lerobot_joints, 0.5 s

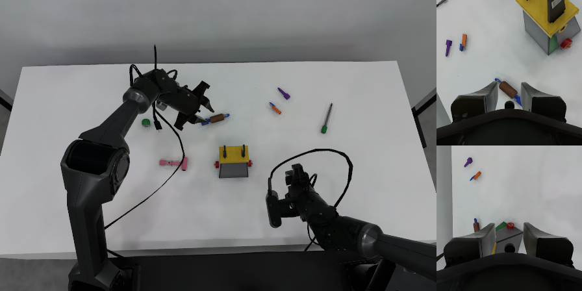R joints 48 84 -28 -73 28 13, 239 -137 169, 64 10 -77, -74 -20 -64, 35. L joints -16 128 -98 -33 55 -46, 446 86 153, 8 -51 -86, -73 56 -40, 29. Camera 20 38 954, 38 2 -93, -1 -100 -2
{"right_j1.pos": 47.6, "right_j2.pos": 83.7, "right_j3.pos": -27.8, "right_j4.pos": -72.9, "right_j5.pos": 28.1, "right_j6.pos": 13.3, "right_grip.pos": 35, "left_j1.pos": -15.9, "left_j2.pos": 127.9, "left_j3.pos": -98.3, "left_j4.pos": -33.1, "left_j5.pos": 55.0, "left_j6.pos": -45.6, "left_grip.pos": 29}

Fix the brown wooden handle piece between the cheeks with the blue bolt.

{"right_j1.pos": 47.6, "right_j2.pos": 83.7, "right_j3.pos": -27.8, "right_j4.pos": -72.9, "right_j5.pos": 28.1, "right_j6.pos": 13.3, "right_grip.pos": 36, "left_j1.pos": -12.2, "left_j2.pos": 131.4, "left_j3.pos": -96.6, "left_j4.pos": -38.7, "left_j5.pos": 50.3, "left_j6.pos": -61.2, "left_grip.pos": 29}
